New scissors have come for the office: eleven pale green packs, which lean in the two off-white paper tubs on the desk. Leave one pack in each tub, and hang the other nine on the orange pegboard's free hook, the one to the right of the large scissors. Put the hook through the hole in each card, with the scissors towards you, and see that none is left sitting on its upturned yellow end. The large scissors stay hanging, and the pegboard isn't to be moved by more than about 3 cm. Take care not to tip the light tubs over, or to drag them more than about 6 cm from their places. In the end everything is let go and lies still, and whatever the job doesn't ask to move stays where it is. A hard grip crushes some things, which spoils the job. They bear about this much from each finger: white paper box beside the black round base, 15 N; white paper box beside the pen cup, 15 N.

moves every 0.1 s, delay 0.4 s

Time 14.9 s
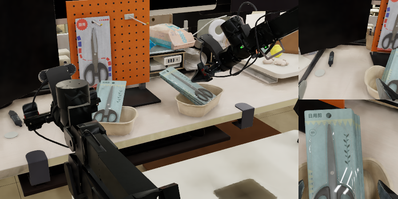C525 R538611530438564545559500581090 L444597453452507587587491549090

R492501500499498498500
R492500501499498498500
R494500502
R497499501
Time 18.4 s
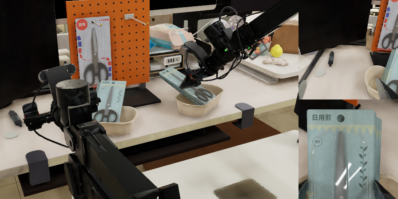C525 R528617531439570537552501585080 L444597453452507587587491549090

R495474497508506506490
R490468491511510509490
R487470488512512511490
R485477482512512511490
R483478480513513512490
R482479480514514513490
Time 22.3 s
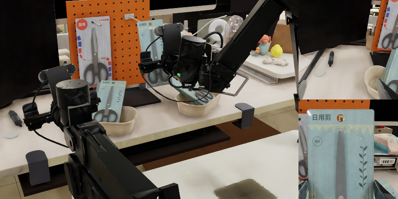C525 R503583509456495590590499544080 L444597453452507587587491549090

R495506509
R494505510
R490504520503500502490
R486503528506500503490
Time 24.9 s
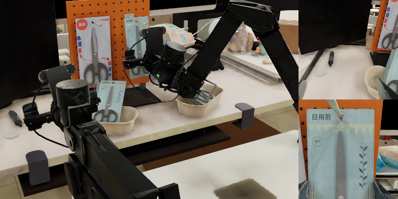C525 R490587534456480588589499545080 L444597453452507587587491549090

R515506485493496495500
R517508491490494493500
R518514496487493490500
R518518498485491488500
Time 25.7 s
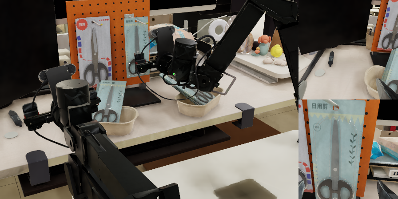C525 R498590529447495584584495553089 L444597453452507587587491549090

R523523498485491486500
R526525498485490486500
R529526499484490487500
R531527500484491487500
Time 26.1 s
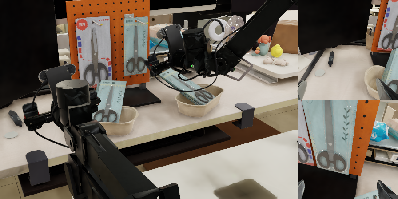C525 R504595528438516577577493564089 L444597453452507587587491549090

R530525500486491487500
R526522499488492488500
R522518499490493490500
R513511499494496494500
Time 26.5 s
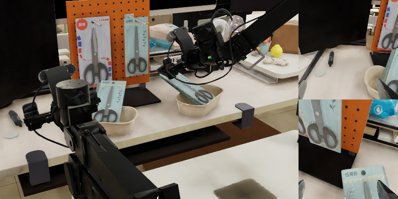C525 R514603529434542562566494575089 L444597453452507587587491549090

R510507499496496496500
R509506500496497496500
R510506501496497496500
R509505500497497496500
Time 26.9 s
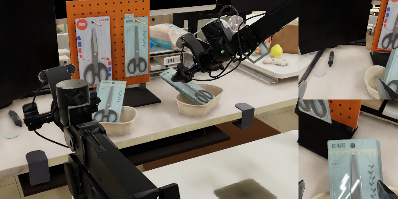C525 R523610530435558550559497581089 L444597453452507587587491549090

R508505500497497497500
R508504500497498497500
R507504500497498497500
R507504500497498497500
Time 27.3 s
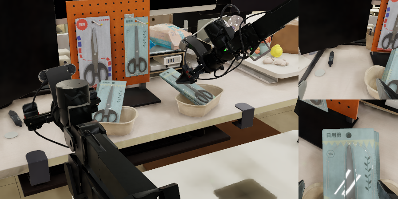C525 R526612530436564543556499583089 L444597453452507587587491549090

R505502500499499498500
R503502500
hold
hold
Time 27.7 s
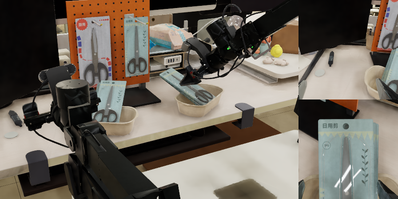C525 R529614531437567539553501585089 L444597453452507587587491549090

R500504502500500498500
R500507503
R500508504499500498500
R500507505
R498506504
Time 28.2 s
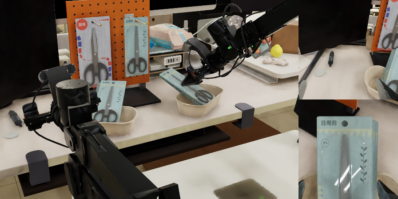C525 R530614531438568538552501585089 L444597453452507587587491549090

R497505503
R497504502
R498503501
R499503501
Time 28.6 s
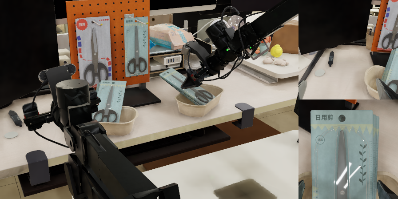C525 R530617532439570537552501585089 L444597453452507587587491549090

R500502500
hold
hold
hold
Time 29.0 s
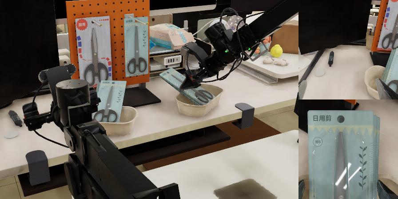C525 R529618532439570537552500585089 L444597453452507587587491549090

R501501500500500499480
R500501500500500500480
R501501500500500499488
R500501500500501500490
R501501500500501500490
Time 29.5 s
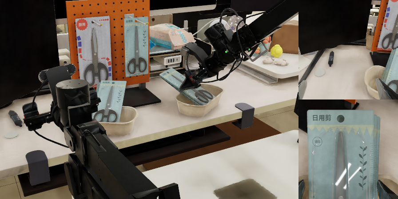C525 R529618532439570537552500585085 L444597453452507587587491549090

R501501501500500500490
R499486500503503502490
R496472498506505505490
R492465493509508508490
R488467490511510510490
R484473484512511512490
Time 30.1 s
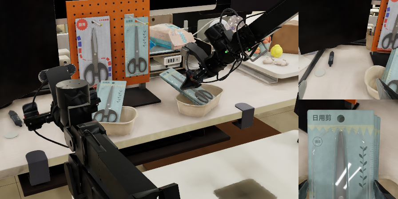C525 R529618532439569538553500585080 L444597453452507587587491549090

R481475482513513513490
R480475481514514514490
R481474482514514514490
R483476483514514514490
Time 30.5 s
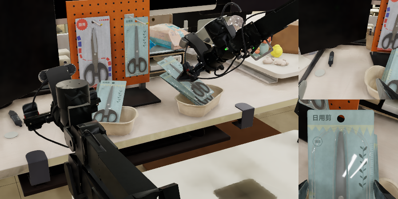C525 R525608528437560549559496581080 L444597453452507587587491549090

R484478483514514514490
R486479483514514515490
R486478482514514515490
R485474486513514515490
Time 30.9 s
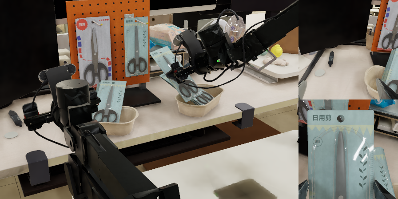C525 R519602519437543564568492573080 L444597453452507587587491549090

R484470489514514514490
R482463496514513515490
R481460501514513514490
R488470503508509510490
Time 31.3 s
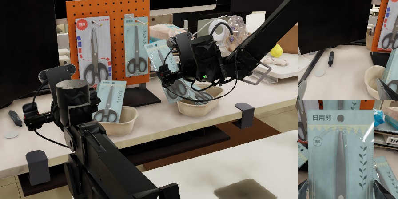C525 R511597510442519579580492560080 L444597453452507587587491549090

R498484502504505505490
R502494501
R500497500
R500497500
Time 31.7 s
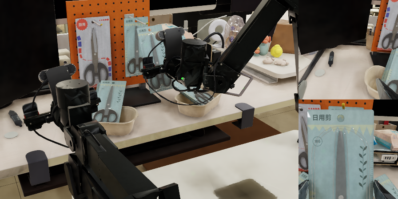C525 R503586508453497588588497547080 L444597453452507587587491549090

R500498500
R500498500
R499498500
hold
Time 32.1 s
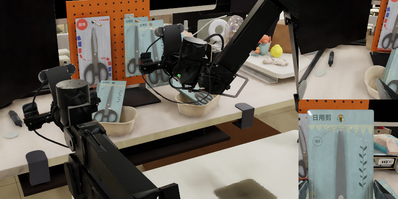C525 R504584508456494590590498544080 L444597453452507587587491549090

hold
hold
hold
R497501505
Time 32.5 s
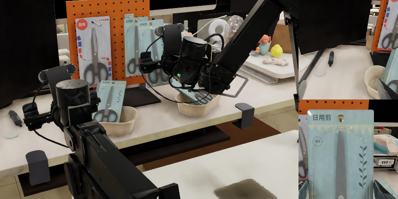C525 R503583508456494590590499544080 L444597453452507587587491549090

R495502509
R494503510
R494503509
R494504508
R494505508
R494505509
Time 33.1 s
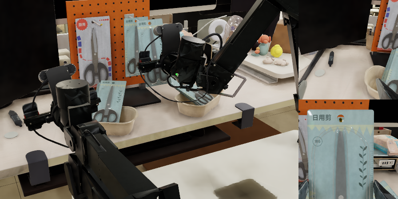C525 R502583510457494590590499543080 L444597453452507587587491549090

R494505510
R490504518502498501490
R487504525505498502490
R491501518504499502490
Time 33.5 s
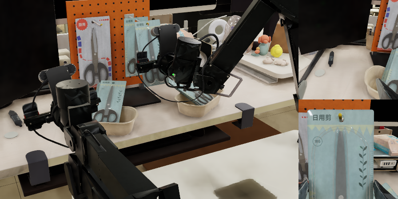C525 R501585513457494590590499543080 L444597453452507587587491549090

R492500515504499502490
R491501516504499502490
R491501518505499502490
R495500511503500501490
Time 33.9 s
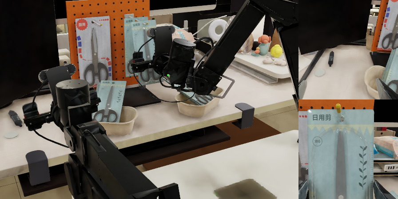C525 R497586520456490589590499544080 L444597453452507587587491549090

R496500508503499500490
R495500508
R495500509503499501490
R495500508
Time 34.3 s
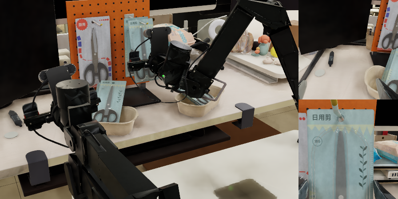C525 R494587526457485589590500544080 L444597453452507587587491549090

R496500507
R496500507502499500490
R495501508
R496500505502499500490
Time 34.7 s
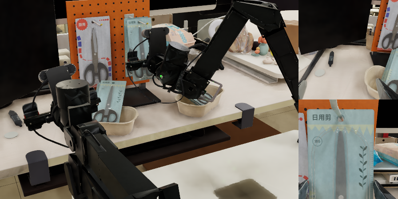C525 R493587529457482588590499544080 L444597453452507587587491549090

R498500502
hold
hold
hold
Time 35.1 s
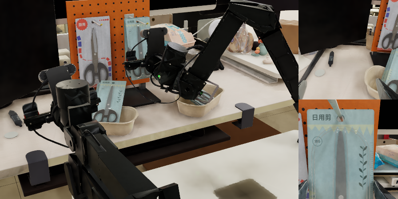C525 R492587532457480588590499544080 L444597453452507587587491549090

R499500499500499500514
R500500499500499500511
R505502492499499499508
R511504485497498498500
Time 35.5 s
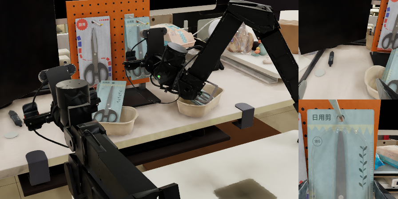C525 R491587532457479588590499544080 L444597453452507587587491549090

R516505486493496495500
R517508492490494493500
R517514498487492490500
R517519500485491488500
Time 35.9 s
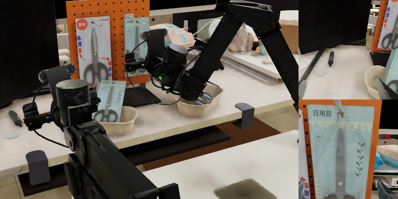C525 R492588531455481587589497545089 L444597453452507587587491549090

R517520500484491488500
R518521499484490488500
R519522499484490487500
R520521499485491487500
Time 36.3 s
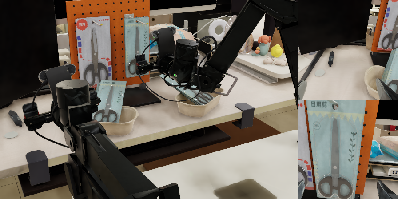C525 R499591527447496584584494553089 L444597453452507587587491549090

R522523500485491487500
R525525501484490487500
R529526502484490486500
R532527502484490486500
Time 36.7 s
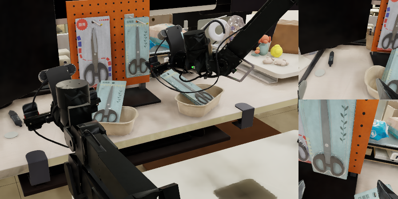C525 R505596528437519575576493565089 L444597453452507587587491549090

R531526502486491487500
R526523501488492489500
R521518499490493491500
R513511499494495494500
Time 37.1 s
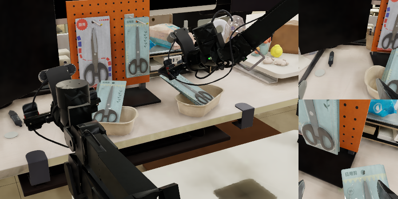C525 R515604530434542562566494575089 L444597453452507587587491549090

R510507500496496495500
R509506501496497496500
R510506501496497496500
R509505501497498496500
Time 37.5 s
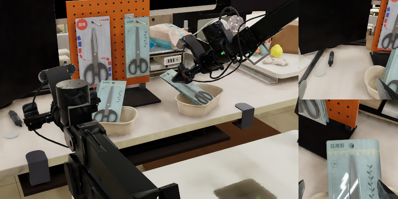C525 R524611531435559549559498581089 L444597453452507587587491549090

R508504501497498497500
R508504501497498497500
R508504501497498497500
R507504500497498497500
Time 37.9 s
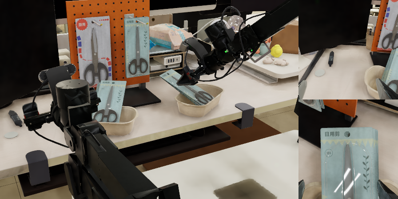C525 R527614531436564543555499583089 L444597453452507587587491549090

R505503500498499498500
R502501500
hold
hold
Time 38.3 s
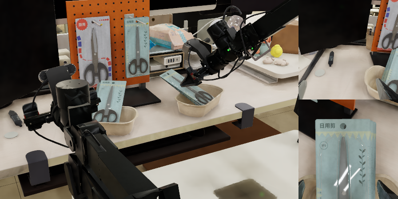C525 R530615532437567539553500585089 L444597453452507587587491549090

hold
hold
R500505501
R499507501
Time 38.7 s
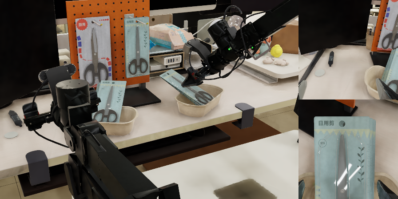C525 R530615532437568538553501585089 L444597453452507587587491549090

R497508502500500499500
R497507502
R498506503
R497504503
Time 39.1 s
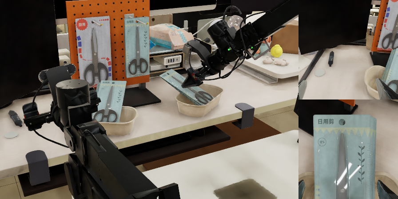C525 R530616532438569537553501585089 L444597453452507587587491549090

R498503503
R499503502
hold
hold
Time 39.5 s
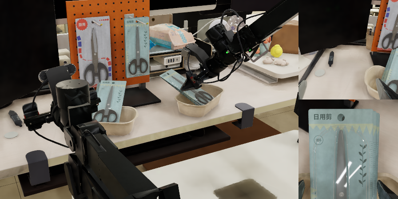C525 R530619532439570537552501585089 L444597453452507587587491549090

hold
hold
hold
hold
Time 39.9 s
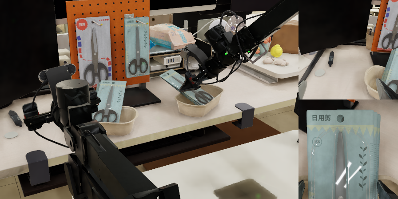C525 R529620533438569537552501585089 L444597453452507587587491549090

hold
R500500500500500500480
R500500500500500500480
R500500500500500500488
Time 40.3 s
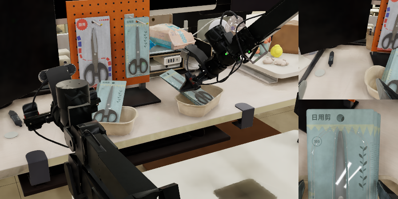C525 R529620533438569537552501585089 L444597453452507587587491549090

R500500500500500500490
R500500500500500500490
R500500500500500500490
R499485500503502502490
